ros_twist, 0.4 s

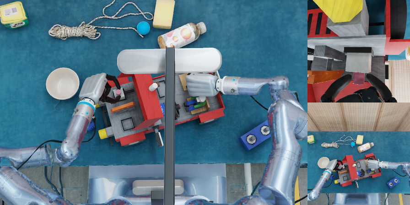R 450 -143 74, 21 -16 -96, -18 96 -20, 6, tips -26 101 103, -49 107 128, -53 87 95, -55 85 65, -70 83 53. L 392 131 123, 0 -87 -49, 100 4 -6, 23, tips 20 101 113, 44 116 137, 38 76 82, 48 75 63, 62 70 51. Camera 49 14 1346, 25 0 -97, 0 -100 0

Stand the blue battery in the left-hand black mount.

right_twist: {linear: {x: 0.000, y: 0.000, z: 0.000}, angular: {x: 0.00, y: 0.00, z: 0.00}}
right_gripper: {position: 0.000}
right_thumb: {thumb_x: 0.000, thumb_y: 0.000, thumb_z: 0.000}
right_index: {index_x: 0.000, index_y: 0.000, index_z: 0.000}
right_middle: {middle_x: 0.000, middle_y: 0.000, middle_z: 0.000}
right_ring: {ring_x: 0.000, ring_y: 0.000, ring_z: 0.000}
right_little: {little_x: 0.000, little_y: 0.000, little_z: 0.000}
left_twist: {linear: {x: -0.008, y: 0.055, z: 0.045}, angular: {x: 0.08, y: -0.06, z: -0.05}}
left_gripper: {position: 0.029}
left_thumb: {thumb_x: 0.000, thumb_y: 0.000, thumb_z: 0.000}
left_index: {index_x: 0.000, index_y: 0.000, index_z: 0.000}
left_middle: {middle_x: 0.000, middle_y: 0.000, middle_z: 0.000}
left_ring: {ring_x: 0.000, ring_y: 0.000, ring_z: 0.000}
left_little: {little_x: 0.000, little_y: 0.000, little_z: 0.000}
